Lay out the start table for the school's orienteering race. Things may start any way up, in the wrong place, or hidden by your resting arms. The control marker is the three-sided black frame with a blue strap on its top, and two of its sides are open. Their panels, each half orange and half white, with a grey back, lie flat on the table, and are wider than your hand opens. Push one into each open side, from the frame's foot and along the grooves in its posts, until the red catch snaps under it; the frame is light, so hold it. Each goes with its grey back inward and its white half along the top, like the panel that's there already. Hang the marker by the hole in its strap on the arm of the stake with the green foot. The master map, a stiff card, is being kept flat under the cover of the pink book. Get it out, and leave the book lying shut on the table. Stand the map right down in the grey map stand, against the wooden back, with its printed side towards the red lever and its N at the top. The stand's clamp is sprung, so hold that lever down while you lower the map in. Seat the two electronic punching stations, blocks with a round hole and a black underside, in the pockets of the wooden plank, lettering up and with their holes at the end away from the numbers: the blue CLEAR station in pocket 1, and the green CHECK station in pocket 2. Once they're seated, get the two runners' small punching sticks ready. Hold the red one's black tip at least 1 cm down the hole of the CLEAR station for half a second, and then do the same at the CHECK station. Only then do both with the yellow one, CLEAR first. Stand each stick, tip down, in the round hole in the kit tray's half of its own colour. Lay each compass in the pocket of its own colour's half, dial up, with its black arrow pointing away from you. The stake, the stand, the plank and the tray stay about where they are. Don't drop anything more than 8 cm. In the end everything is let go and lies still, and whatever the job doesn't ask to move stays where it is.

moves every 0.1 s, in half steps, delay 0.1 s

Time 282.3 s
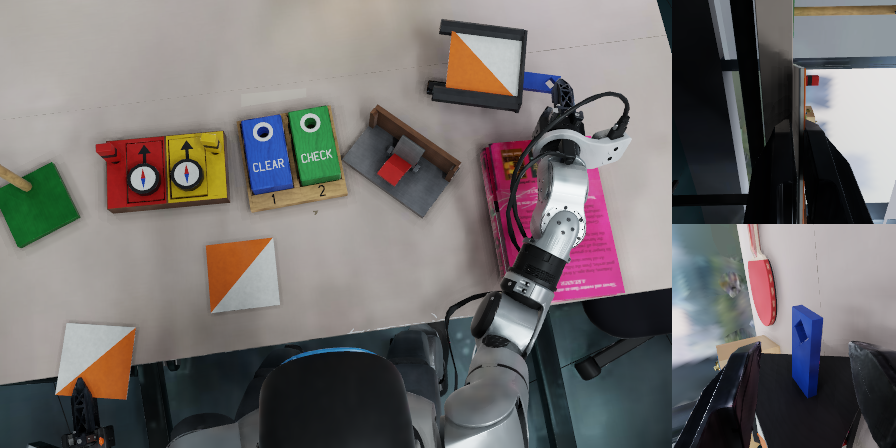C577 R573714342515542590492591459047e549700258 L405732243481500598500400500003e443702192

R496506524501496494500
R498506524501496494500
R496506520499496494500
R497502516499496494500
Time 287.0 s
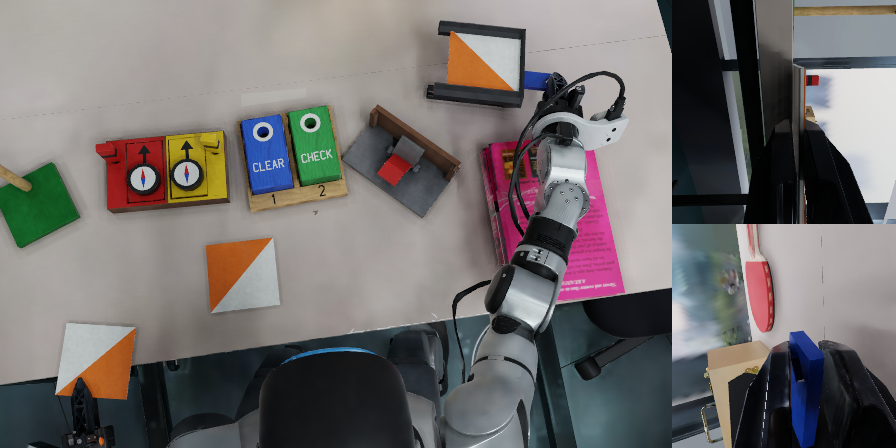C577 R574717348515541590496591459008e551692264 L405732243481500598500400500003e443702192

R500500500500500500492
R500500500500500500492
R498500500500500500492
hold
hold
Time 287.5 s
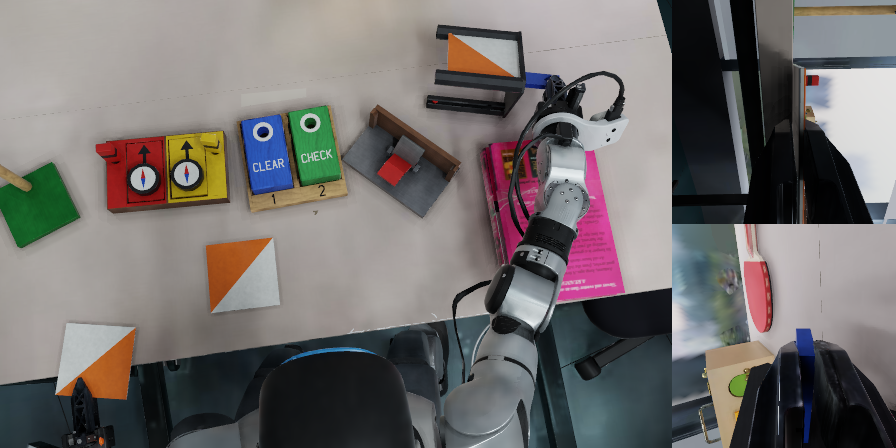C577 R574717348515542590497591458008e551692264 L405732243481500598500400500003e443702192

hold
hold
hold
hold
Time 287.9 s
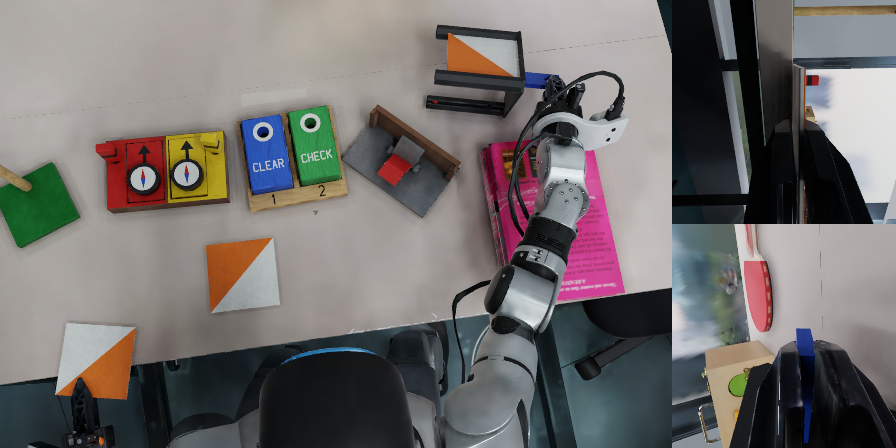C577 R574717348515541590497591459008e551692264 L405732243481500598500400500003e444702191

hold
R501474492 L500472500
R504448482 L500446502
R485418487508494501492 L484422497495506516498
R466400495514486499492 L467416491487510531498
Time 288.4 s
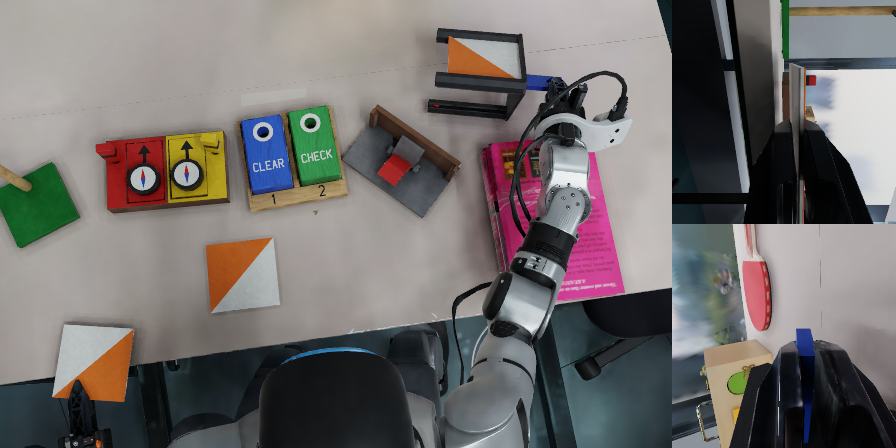C577 R574712346515542589498590457008e551695262 L404726242482502598502400502003e444699188

R433404506520474498492 L453424486476516546498
R413416511524468498492 L447426487473518554498
R399428509526464498492 L449432492473520560498
R395432507526462496492 L451438492473520560498
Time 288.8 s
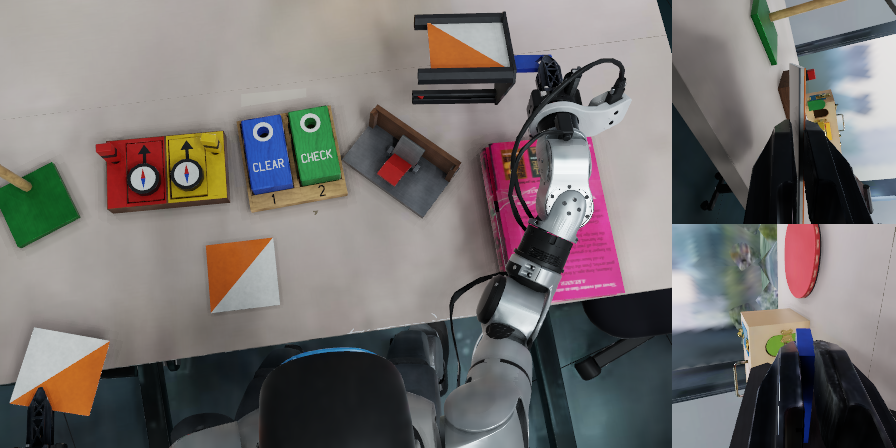C577 R561697348500530595506595470008e548696262 L396714240491514599531406516003e438690185

R393436503526462498492e467506511 L458440500475522562498
R390438499528460498492e463504513 L460444503477524562498
R393442489528462500492 L467446509481526563498
R403444482528464500492 L473448516482526565498
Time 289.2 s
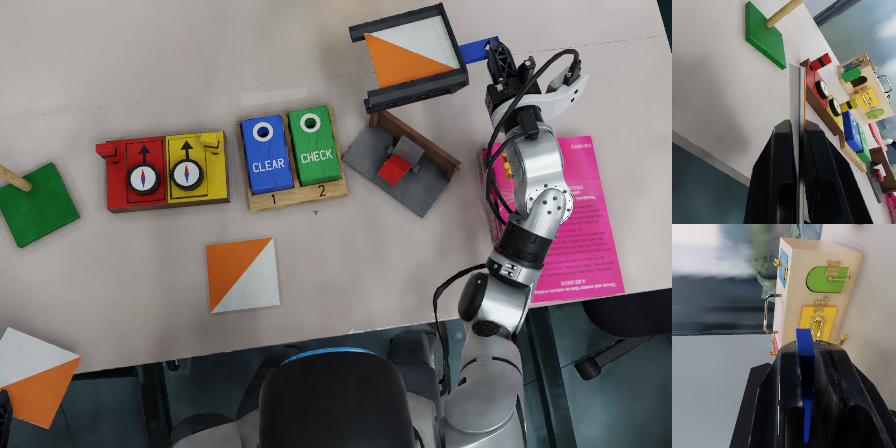C577 R541687347478517596514598486008e543698263 L390704240500528596565427521003e431681185

R396446475528462502492 L481456516486526565498
R394450471528460504492 L488458523488530565498
R391456462528458504492 L497462530490532565498
R395462457528458506492e462510499 L503468530494532566498
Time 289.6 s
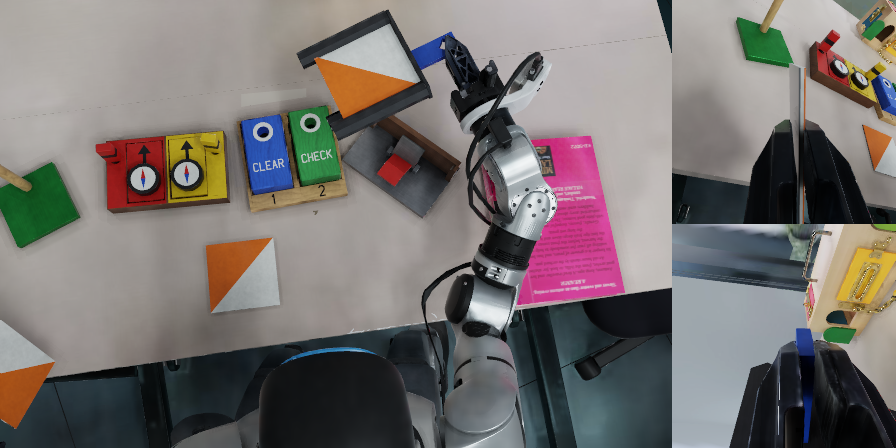C577 R522679342454500589513599507008e538700263 L389698245506538592591461510003e428676187

R398468449527460508492e458512496 L515474533500534566498e500512504
R406470446525462508492 L523476536504536567498
R424470445526466506492 L537482539510538565498
R425480443521466508492 L547488538515536561498
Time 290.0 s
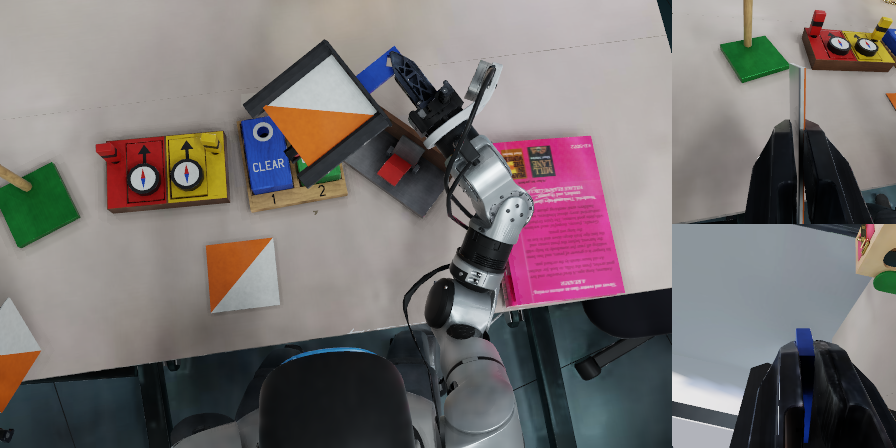C577 R508675334438487578508597522008e534701262 L393695250512539591599492491003e429679187

R429484444519466510492 L567494542525538558498
R434484446517468510492 L581496541531540555498
R450488454513474509492e472506494 L597496540538540547498
R456492456511478509492e470506493 L607496539543540542498
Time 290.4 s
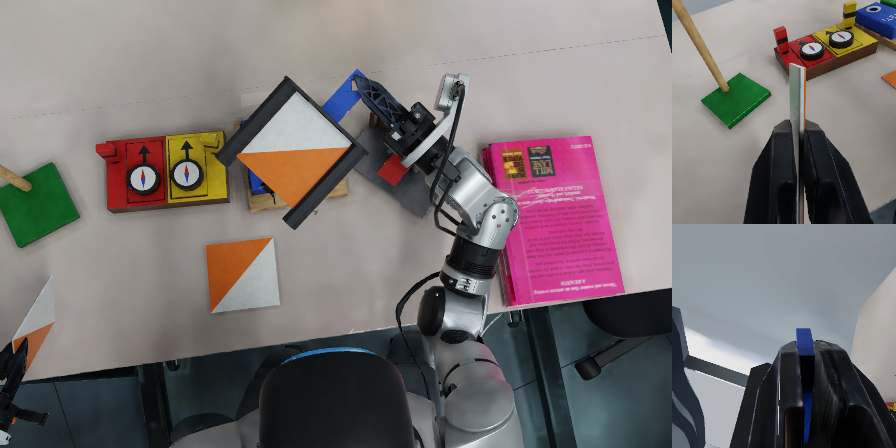C577 R496673324425477562499594533008e531703260 L409695258525526593590528468003e434688187

R476496474507488507492 L616496532547538532498
R493496489506496503492 L620494528548538528498
L625490521548536520498
L627488515551536516498
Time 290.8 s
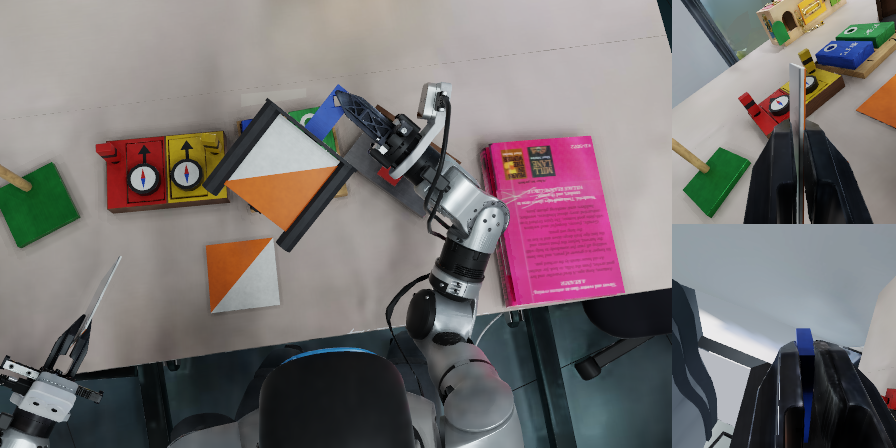C577 R494672322424474559497593536008e529704259 L426695262541506591579548461003e441698190

L626486509551534510498
L622484503551534508498
Re486496503 L613486498548532504498
Re486494505 L607486495544530504498
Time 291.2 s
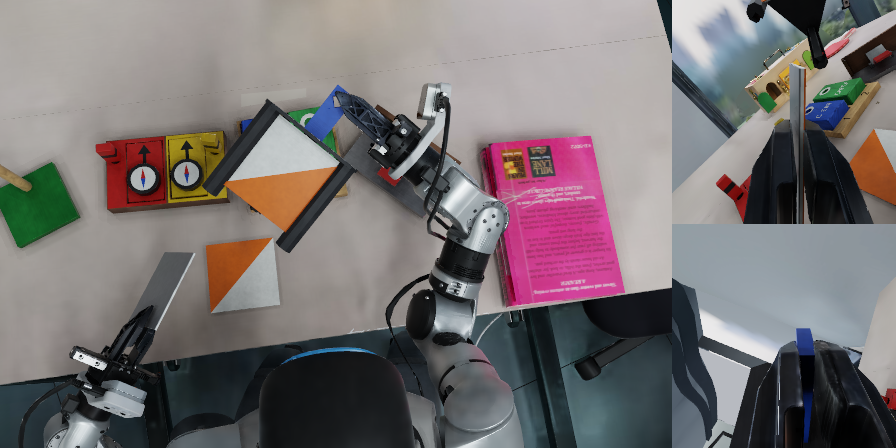C577 R494672322424474559496593537008e528704259 L447693263557482580570561464003e450707194

L593488496538526501498
R502500504 L583488497536524499498
L564488507524516500498
L549488518514510499498e508510519
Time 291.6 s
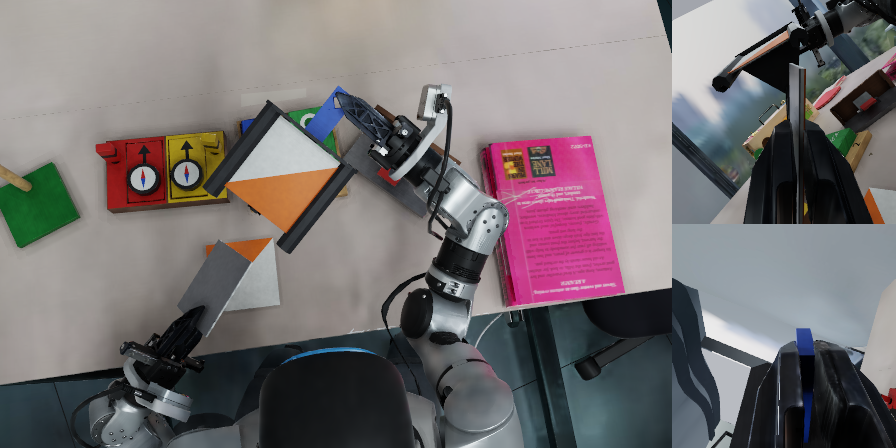C577 R494672322424473559495593536008e527703259 L460691263566467568566568468003e456711199

L531490517506506501498e499504508
L519492510506504501498
L512492503
L508492501
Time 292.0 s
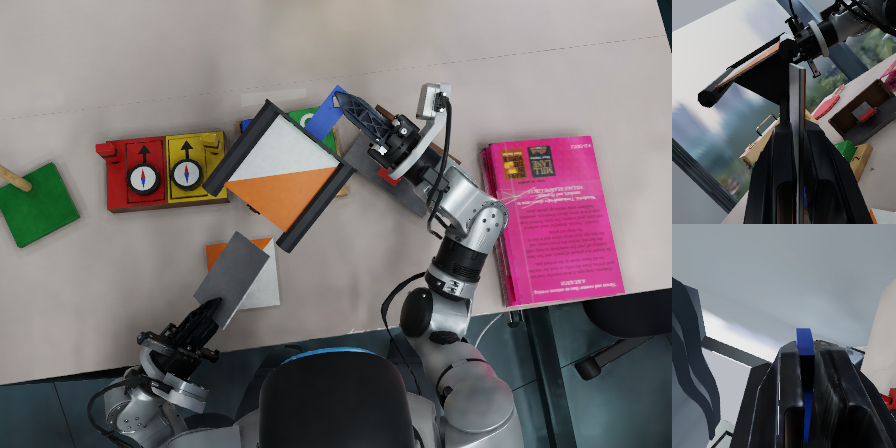C577 R494672322424473559495593536008e527703260 L463691265567467567565568468003e456712200

L508492501
L508492501
L508492501
L508492501
L508492501
L506494501
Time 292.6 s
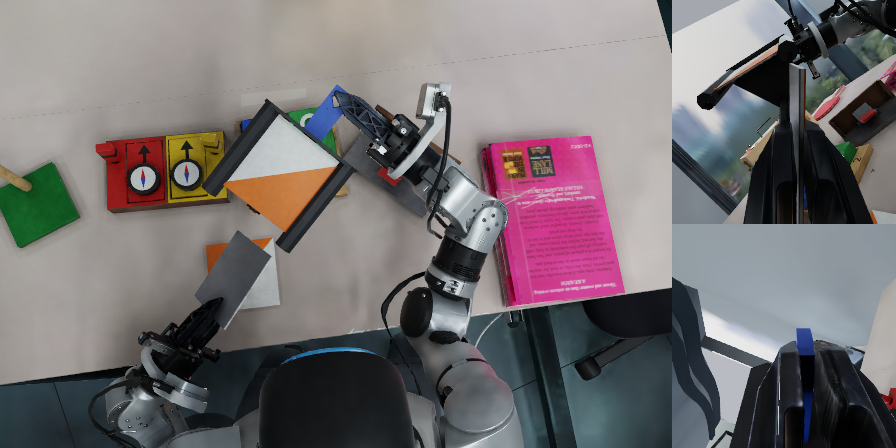C577 R494672322424473559495593536008e527703260 L464690265567466566565569468003e456712200

L504496500
hold
hold
Le475490488
Le450478478
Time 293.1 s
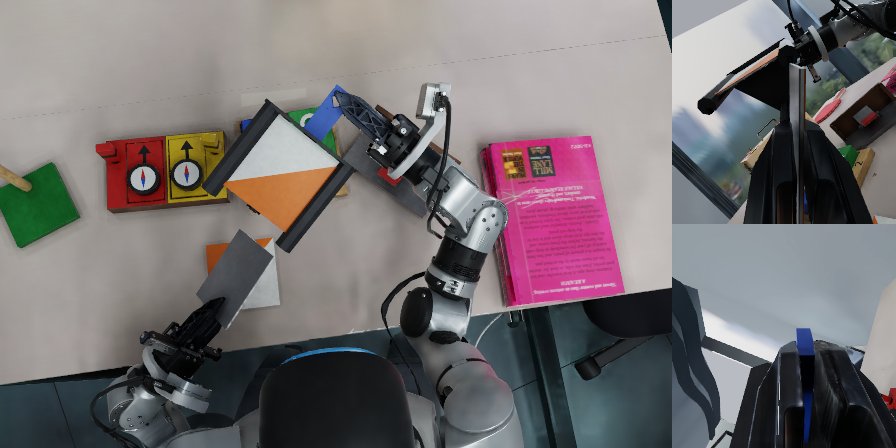C577 R494672322424473559495593536008e527703260 L464689265567465565566569470003e454711199

Le432466472
Le431462480
Le433460486
Le434456494
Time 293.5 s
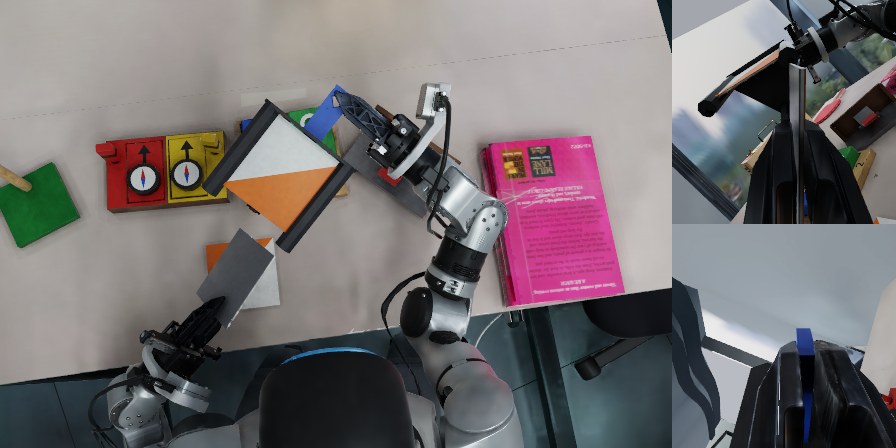C577 R494672322424473559495593536008e527703260 L464690265568466565565569469003e444706196

hold
hold
L496500502
L494502501
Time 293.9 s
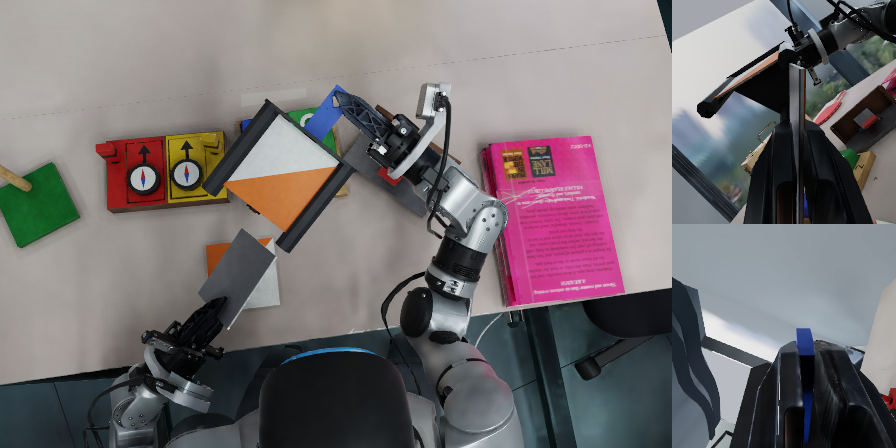C577 R494672322424473559495593536008e527703260 L464690265567465565566569469003e438702196

L496502502
L496502500
hold
hold
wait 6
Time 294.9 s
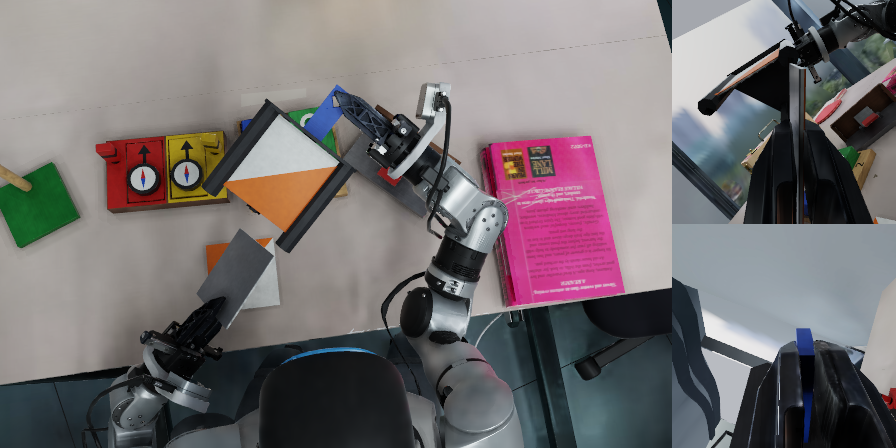C577 R494672322424473559495593536008e527703260 L464690265567465565566569469003e438701196

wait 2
L504498504
L507498507500502500498
L509496509
L511496509498504500498
L511498509
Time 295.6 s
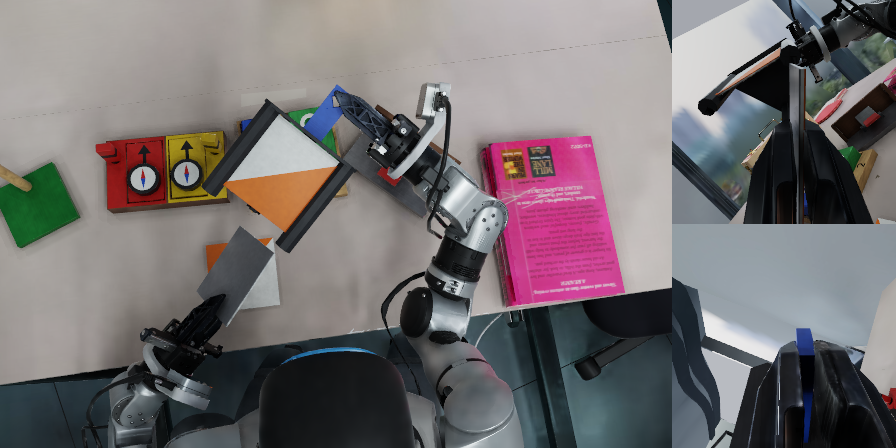C577 R494672322424473559495593536008e527703260 L464690266568466565565569468003e438702196

L511498509
L511496509
L511496507
L511496507
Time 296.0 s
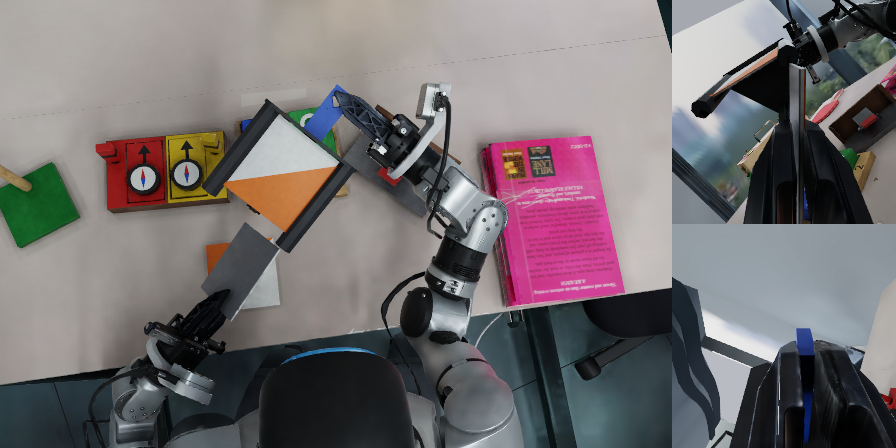C577 R494672322424473559495593536008e527703260 L466689267568467565565569467003e437702197

L511494507
L512492505
L512492505
L512492505
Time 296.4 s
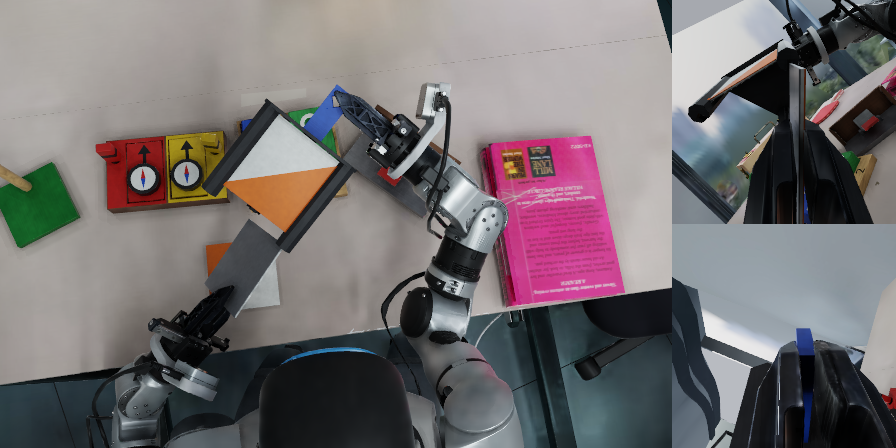C577 R494672322424473559495593536008e527703260 L467688268568467565565569467003e438702197

L512492505
L512494505
L511494507
L513494509504502498498
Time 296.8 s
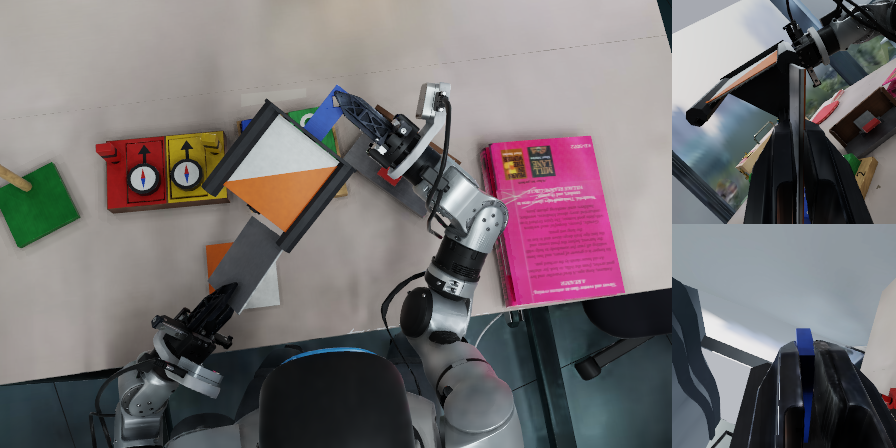C577 R494672322424473559495593536008e527703260 L468688269568467565565568467003e438703198

L513496513506504497498
L511498515508506495498
L511498513508508495498
L509498511506508497498
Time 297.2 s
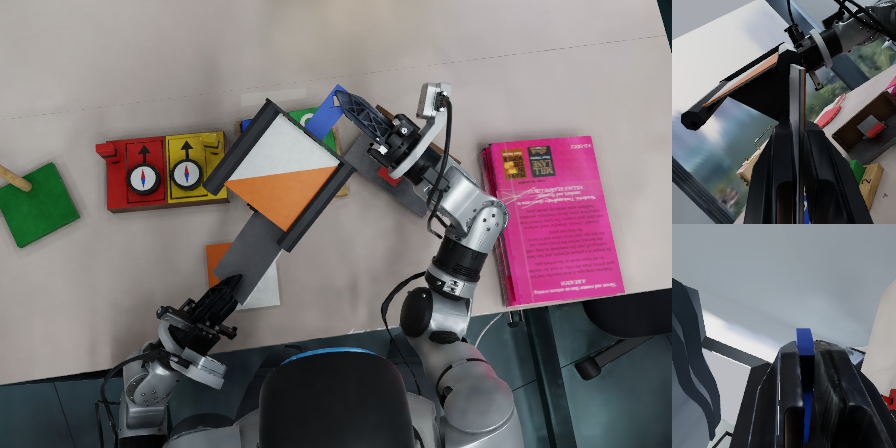C577 R494672322424473559495593536008e527703260 L469688272569464562565569467003e438705201

L509500511506508495498
R496502496 L511500511508508495498
R496502496 L509500511508508497498
R498500496 L509498511506508497498
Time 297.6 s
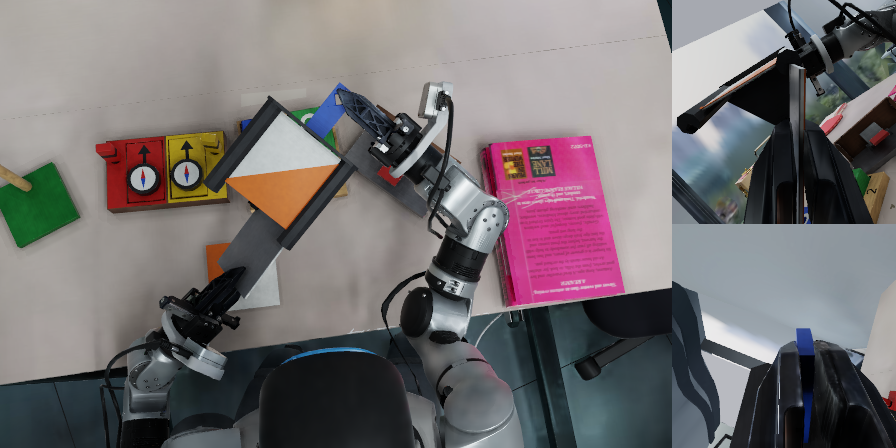C577 R494672322424473559495593536008e527703260 L470688274571460558565569468003e438707206

R498500498 L509498513506506497498
L509498513504506496498
L511496511504504496498
L513494511
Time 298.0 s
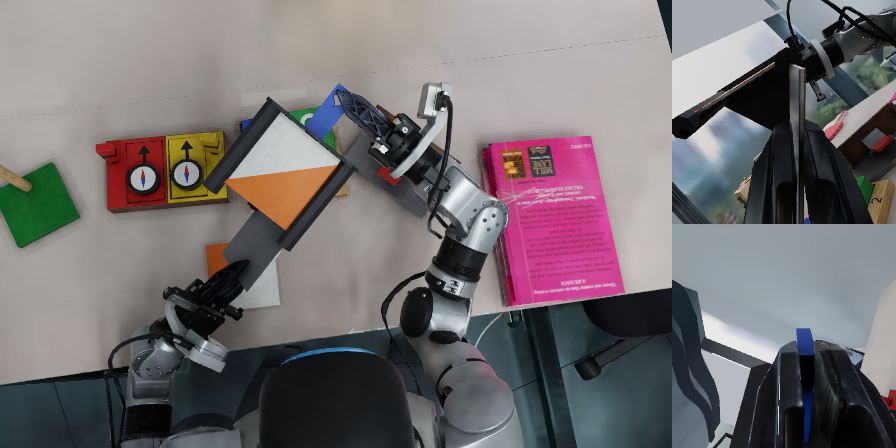C577 R494672322424474559496593536008e527703260 L471688276572458555565569467003e438708209

L513492511
L515492513
L515492513
L515492513
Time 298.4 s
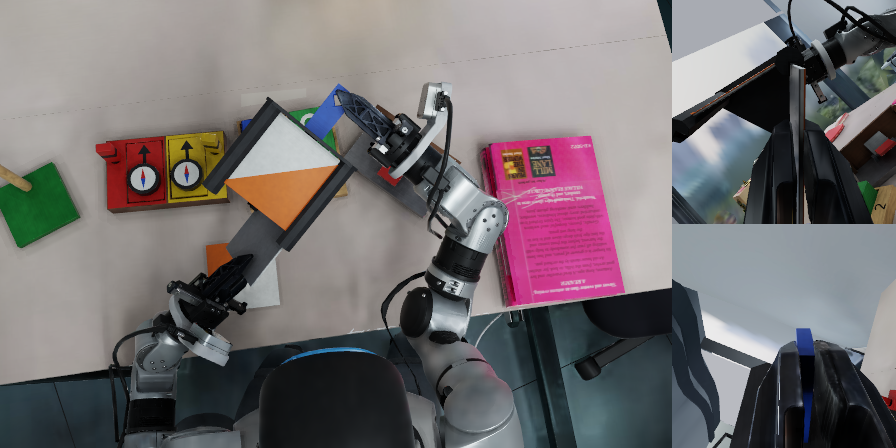C577 R494672322424473559496593536008e527703260 L473687277572458555565569467003e439709211

L515492513
L517492514
L515492511
L515492511
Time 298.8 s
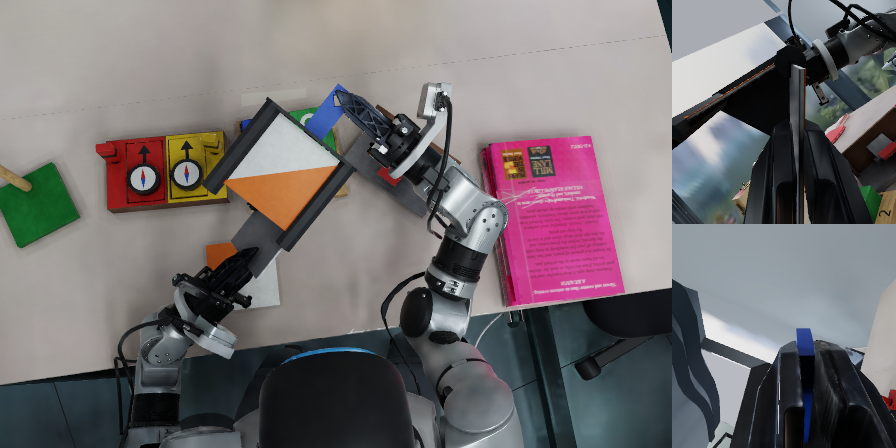C577 R494672322424473559495593536008e527703260 L474687279572458555565569467003e439710213

L515492513
L515492513
L515492513
L517492514
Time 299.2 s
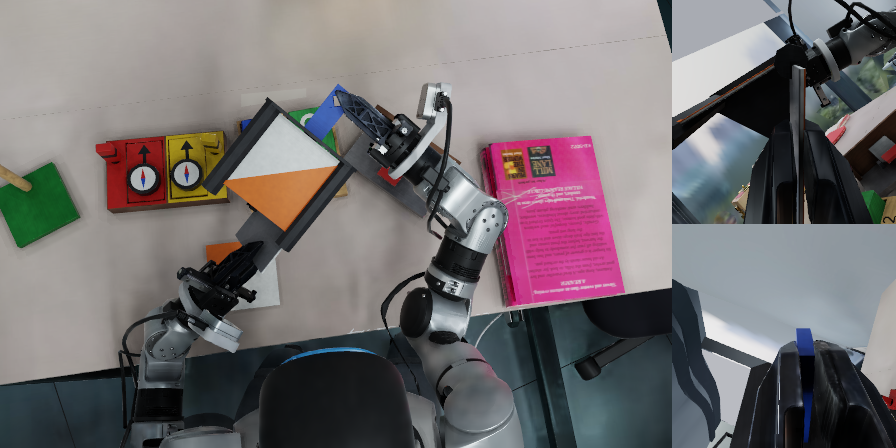C577 R494672322424473559495593536008e527703260 L476686281572458555565569468003e440710214

L515492513
L517492514
L517492514
L515492513
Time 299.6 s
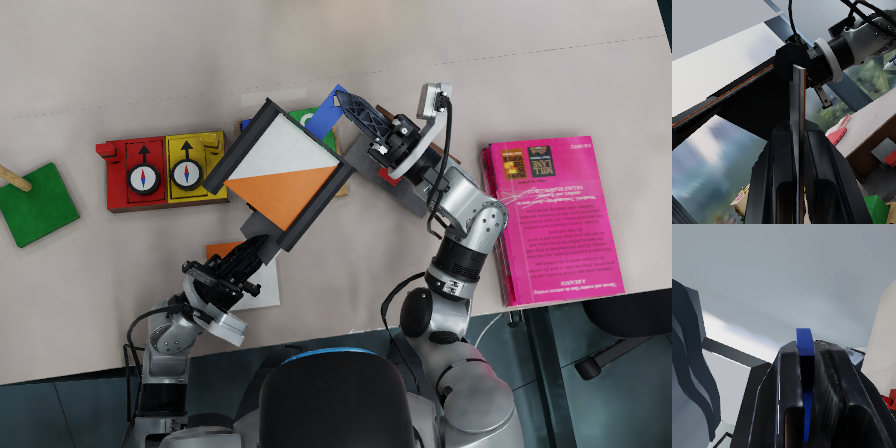C577 R494672322424473559495593536008e527703260 L477685283572458555565569468003e441711216

L515492513
L517492514
L515492513
L517492514
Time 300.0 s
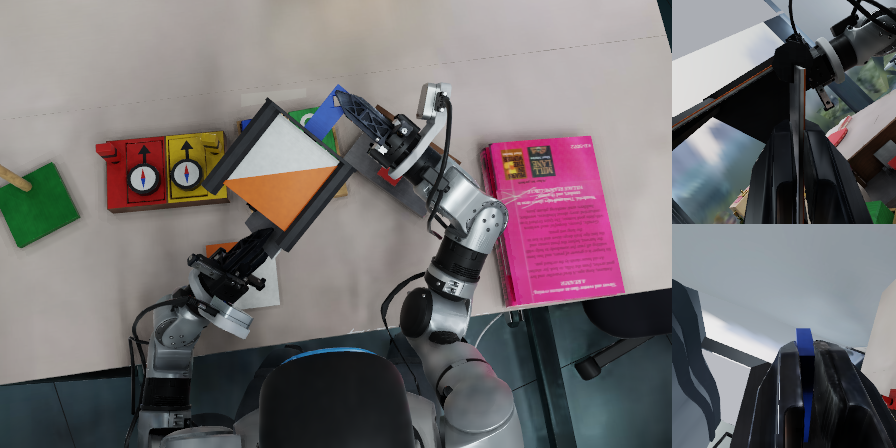C577 R494672322424473559495593536008e527703260 L479685285572458555565569467003e441711218

L517492514
L517492514
L517492514
L517492514
